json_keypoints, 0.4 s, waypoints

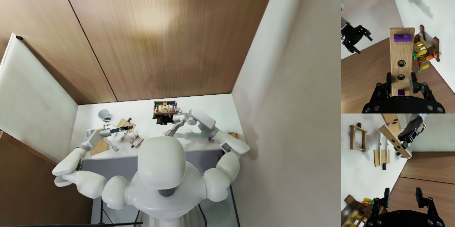R 458 45 255, 23 88 -43, 22 38 90, 49. L 462 237 174, 25 -96 -16, 34 24 -91, 34. Camera -136 -29 1298, 52 -2 -85, -7 -100 -3
{"right": {"points": [430.3, -60.3, 305.6, 449.8, 31.9, 223.8, 465.2, 57.8, 285.4]}, "left": {"points": [432.1, 351.8, 192.6, 471.2, 243.5, 149.3, 453.0, 230.8, 198.4]}}

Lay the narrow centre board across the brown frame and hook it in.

{"right": {"points": [430.7, -60.9, 305.2, 450.4, 30.9, 222.8, 466.0, 57.3, 285.3]}, "left": {"points": [422.4, 276.8, 190.4, 467.4, 165.2, 189.3, 466.5, 166.4, 209.2]}}
